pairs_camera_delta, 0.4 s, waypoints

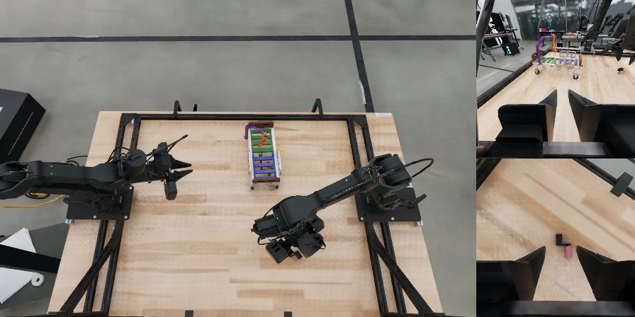R 186 282 926, 21 69 70, -81 52 -26, 49. L -165 34 977, 90 -9 43, 29 86 -42, 17. Camera 1017, 0 -44 -90

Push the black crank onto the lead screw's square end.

R: position x=+8 y=+15 z=+12 rotation rx=-0.2 ry=+0.6 rz=+0.0 grip=-20 | L: position x=+0 y=+0 z=+0 grip=-1
